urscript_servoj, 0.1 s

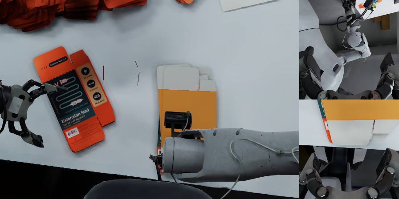R joints 4 -69 -40 -109 75 55 -5, 252 -75 76, 0 1 -100, 8 -100 -1, 117. L joints 29 -12 -16 -98 -89 57 -56, 304 217 307, -17 -88 -44, 95 -27 18, 116. Camera 193 -2 1316, 17 2 -98, 13 -99 0
servoj([0.0724, -1.2041, -0.6915, -1.9038, 1.3076, 0.9565, -0.0864]) # right
rq_move(9) # right
servoj([0.5115, -0.2112, -0.2792, -1.7188, -1.5556, 0.9991, -0.9708]) # left
rq_move(9) # left

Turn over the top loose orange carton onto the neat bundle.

servoj([0.0571, -1.2114, -0.7009, -1.8903, 1.3049, 0.9453, -0.0957]) # right
servoj([0.5103, -0.2103, -0.2778, -1.7196, -1.5564, 0.9998, -0.9698]) # left
